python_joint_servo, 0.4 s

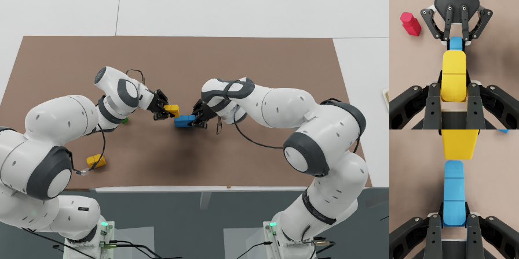R joints 24 11 12 -132 71 148 -118, 430 -7 29, -2 64 -77, 100 4 1, 31. L joints -6 -5 -26 -139 -64 139 108, 432 74 103, 2 -64 -76, -100 -4 1, 31. Camera -180 0 1181, 44 -2 -90, -1 -100 2
right.servo_j([0.411, 0.196, 0.203, -2.304, 1.239, 2.589, -2.060])
right.gripper.move(0.031)
left.servo_j([-0.106, -0.084, -0.460, -2.431, -1.111, 2.429, 1.882])
left.gripper.move(0.031)

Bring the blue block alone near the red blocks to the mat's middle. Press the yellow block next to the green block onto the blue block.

right.servo_j([0.408, 0.206, 0.204, -2.300, 1.240, 2.591, -2.066])
right.gripper.move(0.000)
left.servo_j([-0.120, -0.061, -0.482, -2.416, -1.118, 2.461, 1.866])
left.gripper.move(0.000)
